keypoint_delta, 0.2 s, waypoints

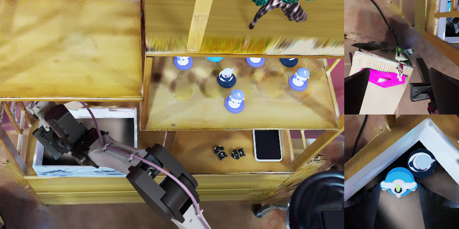R -221 1138 467, -58 67 46, 62 0 79, 56. L -410 858 376, 2 89 45, 100 -3 1, 87. Camera 1166, 8 90 44, 100 -9 0

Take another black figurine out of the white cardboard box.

R511448489490479517485479509 L500500500500500500500499500
